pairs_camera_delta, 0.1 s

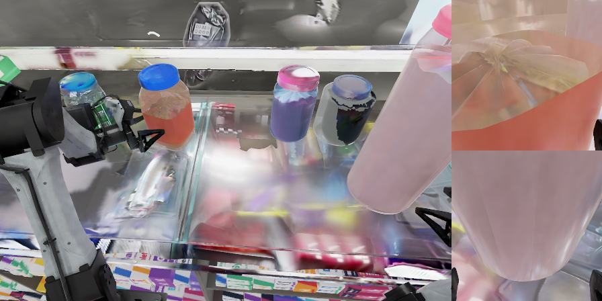R 455 111 529, -43 -28 86, 87 -38 31, 98. L -217 -84 736, 83 -35 43, 55 64 -54, 98. Camera 568, -4 -69 -72

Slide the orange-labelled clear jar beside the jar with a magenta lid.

R: position x=+0 y=+0 z=+0 rotation rx=+0.0 ry=+0.1 rz=+0.0 grip=-1 | L: position x=+23 y=+6 z=+23 rotation rx=-5.0 ry=+0.4 rz=-0.9
